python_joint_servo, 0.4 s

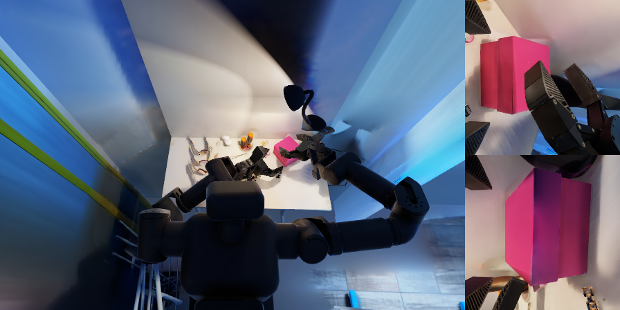R joints 50 -98 -35 -120 98 -14 1, 503 -249 102, 67 49 -56, -60 80 -1, 103. L joints -29 11 -52 -110 30 49 5, 443 -211 44, 49 -75 -44, -83 -55 0, 103. Camera -144 -11 1173, 47 1 -88, 2 -100 0
right.servo_j([0.877, -1.705, -0.605, -2.099, 1.702, -0.242, 0.018])
right.gripper.move(0.103)
left.servo_j([-0.502, 0.198, -0.900, -1.924, 0.522, 0.863, 0.088])
left.gripper.move(0.103)

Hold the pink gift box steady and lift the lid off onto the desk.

right.servo_j([0.897, -1.746, -0.601, -2.079, 1.682, -0.210, 0.028])
left.servo_j([-0.529, 0.154, -0.927, -1.803, 0.490, 0.792, 0.063])
